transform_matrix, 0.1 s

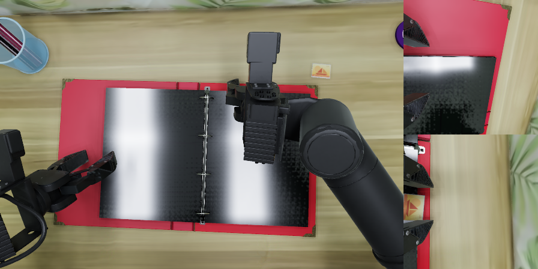R 449 -86 30, 43 -2 -90, -4 -100 0, 51. L 301 230 54, 42 -36 -83, -4 -93 38, 70. Camera 308 -8 720, 6 4 -100, 0 -100 -4
right matrix: 0.903 -0.038 0.428 0.449 -0.034 -0.999 -0.018 -0.086 0.429 0.001 -0.903 0.030; gripper: 0.051
left matrix: 0.906 -0.043 0.422 0.301 0.124 -0.925 -0.359 0.230 0.406 0.377 -0.832 0.054; gripper: 0.070

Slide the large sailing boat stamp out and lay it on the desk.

right matrix: 0.897 -0.041 0.440 0.452 -0.035 -0.999 -0.022 -0.087 0.440 0.004 -0.898 0.027; gripper: 0.055
left matrix: 0.905 -0.042 0.423 0.301 0.124 -0.926 -0.358 0.230 0.406 0.376 -0.833 0.054
